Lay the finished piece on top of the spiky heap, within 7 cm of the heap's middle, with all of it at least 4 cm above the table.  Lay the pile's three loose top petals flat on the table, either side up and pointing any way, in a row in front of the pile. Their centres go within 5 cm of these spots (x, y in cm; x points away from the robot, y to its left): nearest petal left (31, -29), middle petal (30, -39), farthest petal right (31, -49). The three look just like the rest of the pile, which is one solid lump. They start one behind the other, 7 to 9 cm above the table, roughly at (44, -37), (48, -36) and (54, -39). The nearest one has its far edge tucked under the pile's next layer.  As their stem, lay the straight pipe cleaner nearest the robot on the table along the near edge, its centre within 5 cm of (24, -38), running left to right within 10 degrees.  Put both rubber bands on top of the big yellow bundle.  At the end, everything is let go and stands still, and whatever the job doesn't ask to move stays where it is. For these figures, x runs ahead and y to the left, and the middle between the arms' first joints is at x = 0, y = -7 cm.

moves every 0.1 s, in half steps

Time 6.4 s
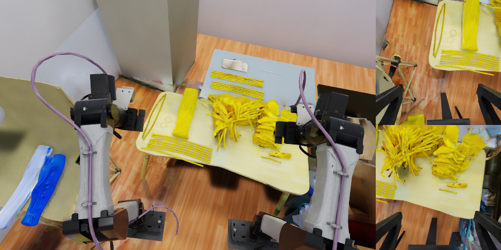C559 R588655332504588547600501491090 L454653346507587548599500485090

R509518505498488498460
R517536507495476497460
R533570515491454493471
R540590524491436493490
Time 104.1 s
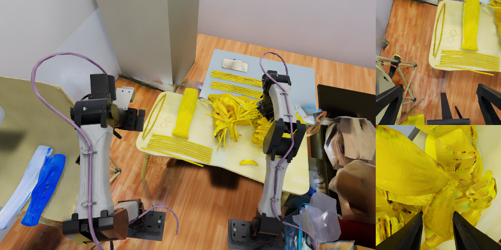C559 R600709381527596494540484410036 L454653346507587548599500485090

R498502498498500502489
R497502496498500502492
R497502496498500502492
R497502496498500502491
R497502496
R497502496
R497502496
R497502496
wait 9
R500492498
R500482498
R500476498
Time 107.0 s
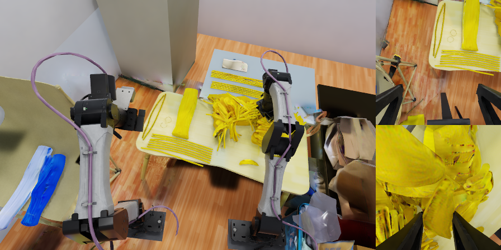C559 R598707380523597491541482410035 L454653346507587548599500485090

R511486508505500493490
R509488507505500493490
R505488503
R502490502
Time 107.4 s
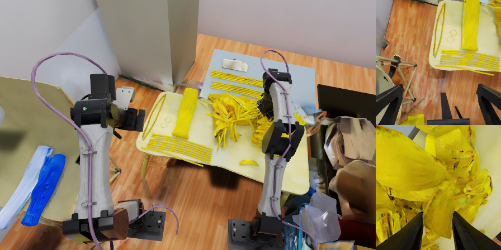C559 R599707381526596493540483410035 L454653346507587548599500485090

R502492500
R500488500
R500490500
R498490498
R500490498
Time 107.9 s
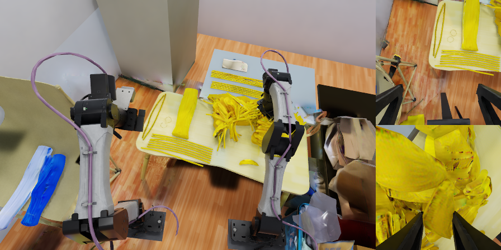C559 R599707381526596493540483410035 L454653346507587548599500485090

R500492500
R500496502
hold
hold
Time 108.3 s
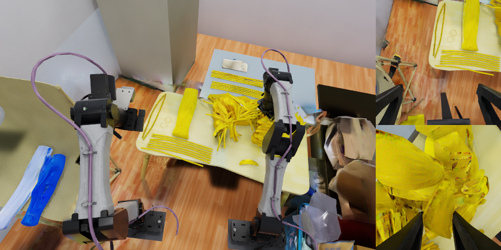C559 R599705381526596494540483410035 L454653346507587548599500485090

R498490486502500500490
R495478470504500499490
R493476432506502501490
R494474412512506502490
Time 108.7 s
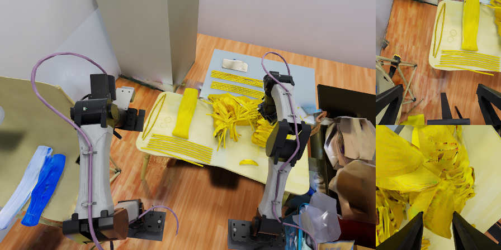C559 R598703371526596491540481410035 L454653346507587548599500485090

R494496386517510503490
R497520381519514505490
R499558393519516507490
R498582413520514509490
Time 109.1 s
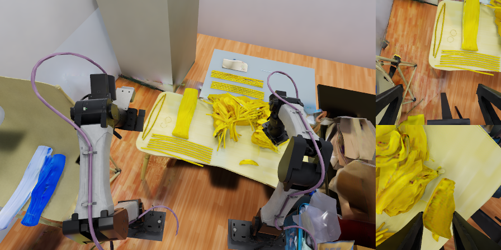C559 R598705346525596492534484407035 L454653346507587548599500485090

R496590440520512509490
R495586454518510509490
R497570478517508507490
R496560490517506505490
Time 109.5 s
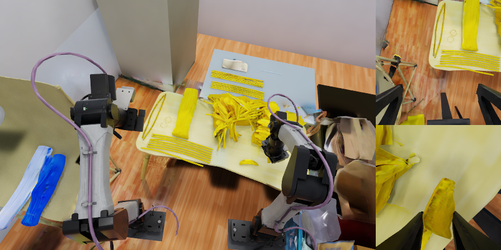C559 R597718335523597494529488405035 L454653346507587548599500485090

R496554501515504504490
R496552501511502504490
R496548503509500505490
R496544503505500505490
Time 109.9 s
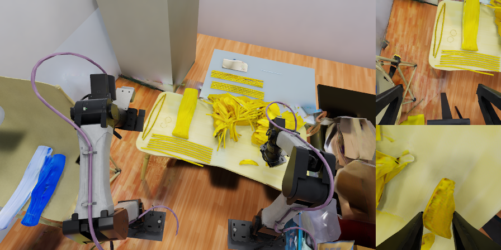C559 R598723334523597499528492404035 L454653346507587548599500485090

R494540501503500506490
R494538499501500506490
R493536493497500507490
R490532489495500507490
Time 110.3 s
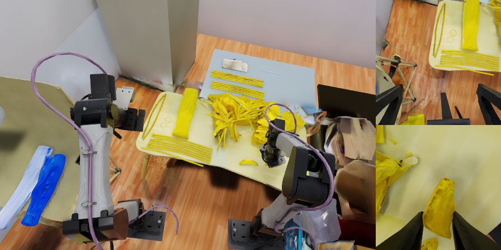C559 R598725335524597502528495404035 L454653346507587548599500485090

R490530489493500509490
R490530487493500509490
R490530487493500509490
R490530487493500507490
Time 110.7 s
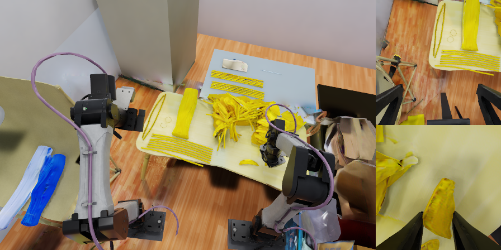C559 R598726335523597502528495404035 L454653346507587548599500485090

R492526487493498507490
R495516493495498505490
R498504498
hold
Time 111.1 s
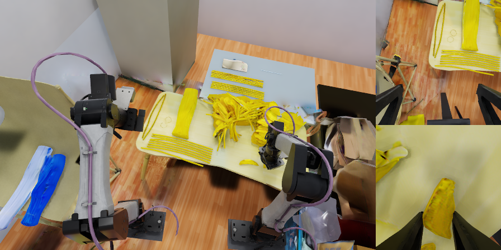C559 R597729334521598499528494404035 L454653346507587548599500485090

hold
hold
R500500502500498500532
R500500502500498500532
R498500502502498500521
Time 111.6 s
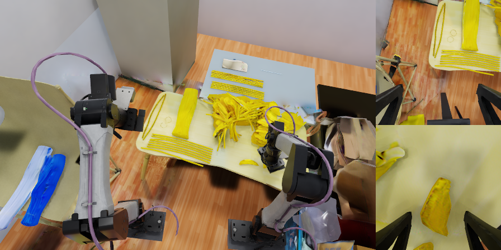C559 R597728333521598498528492404065 L454653346507587548599500485090

R497502505
hold
hold
R495482497
R491462497
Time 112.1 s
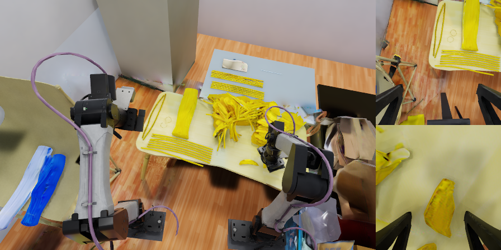C559 R597728334521598500528494404066 L454653346507587548599500485090

R492426513500492498500
R495390531500482498500
R513366581505460493500
R527364605505440491500
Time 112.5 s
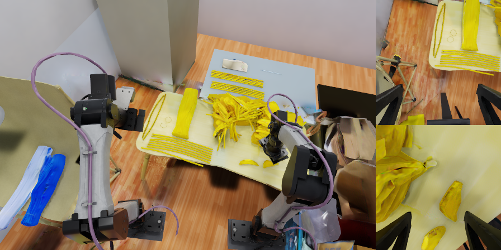C559 R598715343522597505538496408066 L454653346507587548599500485090

R533384618498424490500
R533414620490416487500
R530452623486414488500
R527470627486414488500
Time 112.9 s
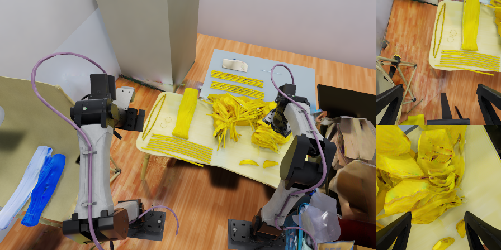C559 R603701367524596516571494430066 L454653346507587548599500485090

R522482622490422489500
R518484615492428491500
R515486593493440493500
R512486577495448495500
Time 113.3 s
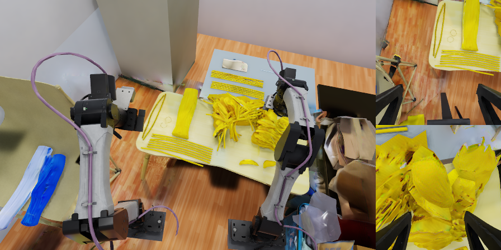C559 R606700386522595522589490455066 L454653346507587548599500485090

R508490551493460497500
R505494534493470497500
R502496514494480499500
R500496500494490501500
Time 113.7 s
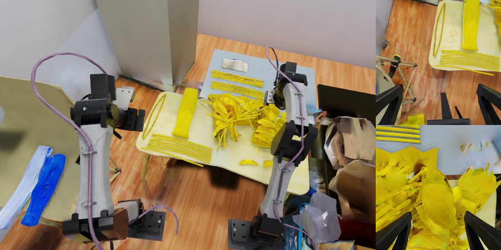C559 R608700394520595525595487471066 L454653346507587548599500485090

R501494492496494501500
R501492496
R502492500
R502492500
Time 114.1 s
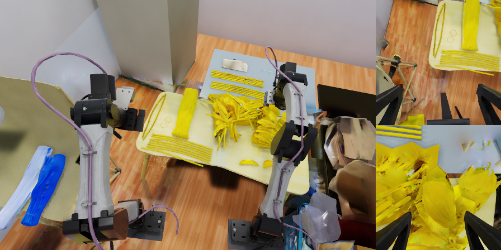C559 R607700393519595523596487474066 L454653346507587548599500485090

R502492500
R502492502
R503494504
R501494504
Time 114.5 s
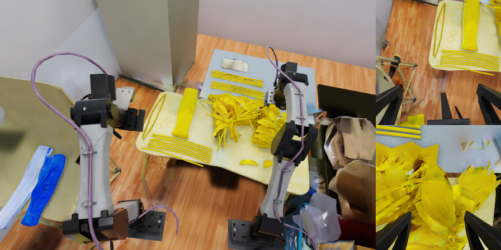C559 R608700393519595523596487474066 L454653346507587548599500485090

R500496502
hold
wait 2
R503512504502498502500
R505524507504496501500
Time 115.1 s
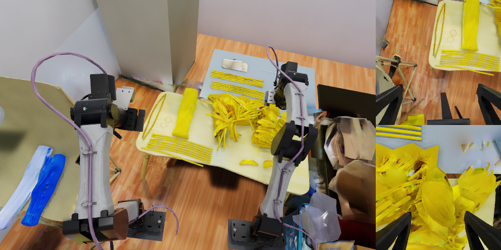C559 R608701393519595523596487474066 L454653346507587548599500485090

R506536511504492499500
R508532515508490499500
R508518523514490498500
R508512525516490497500
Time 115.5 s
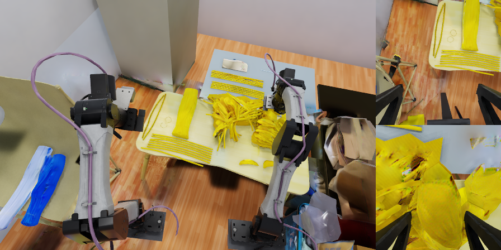C559 R608709393517596522597489477066 L454653346507587548599500485090

R507500521514492498500
R509504517510494496500
R508502511508496497500
R508502511508498497500
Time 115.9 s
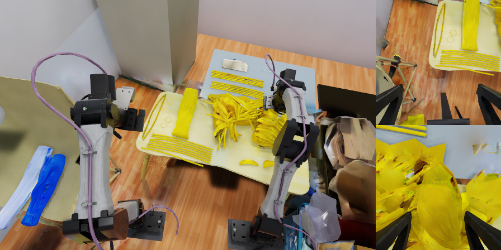C559 R608709395515595526598490481066 L454653346507587548599500485090

R508502509505500495500
R508502509505500495500
R508502509505500495500
R508502509505500495500
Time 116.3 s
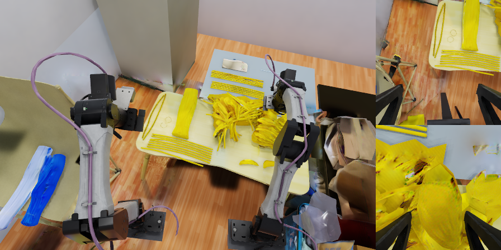C559 R608709395515595527598490481066 L454653346507587548599500485090

R508502509505500495500
R507502507
R507502503
R506500499
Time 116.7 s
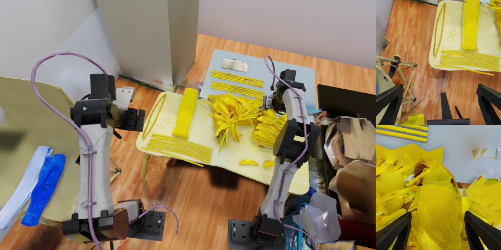C559 R609709397515594530598490481066 L454653346507587548599500485090

R506500497
R506500497
R506500497
R506500497
R506500497
R506500497
R504500497
R506500497
R504500497
R504500497
R504500497
R504500497
R504500497
R503498493
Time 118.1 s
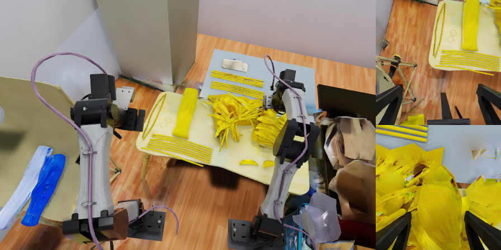C559 R609709397516594530598489482066 L454653346507587548599500485090

R502496489
R502494486
R500494486
R500494488
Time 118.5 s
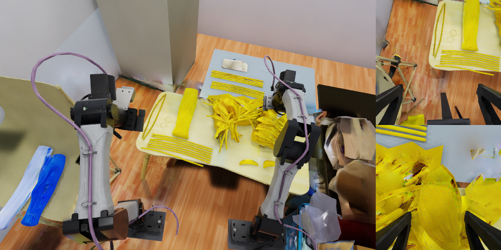C559 R609709396517594531598489481066 L454653346507587548599500485090

R500496488
R500496490
R500496490
R500496490
R500496490
R500496490
R498496490
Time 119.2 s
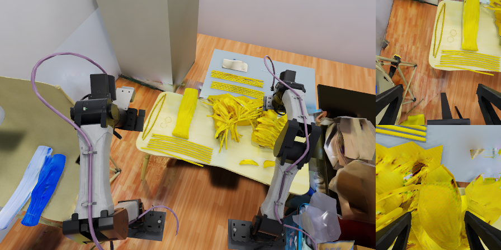C559 R609709396517594530598488481066 L454653346507587548599500485090

R498496490
R499498494
hold
hold
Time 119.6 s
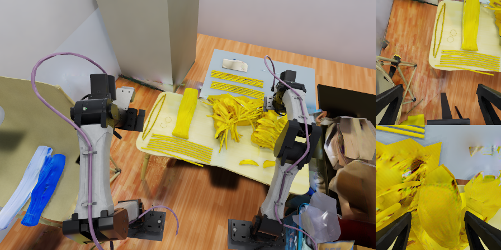C559 R609709394517594529597488481066 L454653346507587548599500485090

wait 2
R496496501
R494494501
R494494501
R494494503
R494494503
R494494503
R494494503
R494494503
R494494503
R494494503
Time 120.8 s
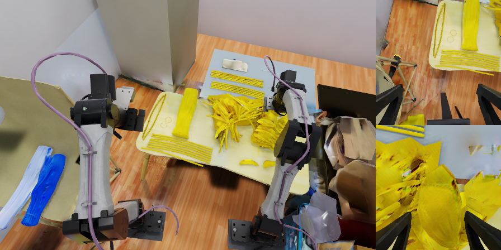C559 R609708394517594529597488481066 L454653346507587548599500485090

R494494503
R495494505
R495496505
R493496505
R489498508
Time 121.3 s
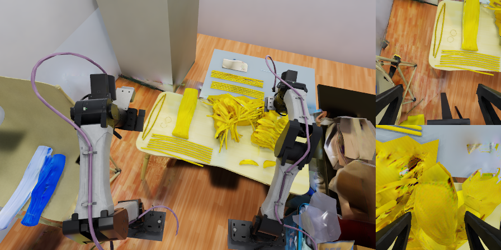C559 R610708393518594528597487480066 L454653346507587548599500485090

R489498510
R491498509
R495498507502498502473
R501500504502500502473
R501500504502500502486
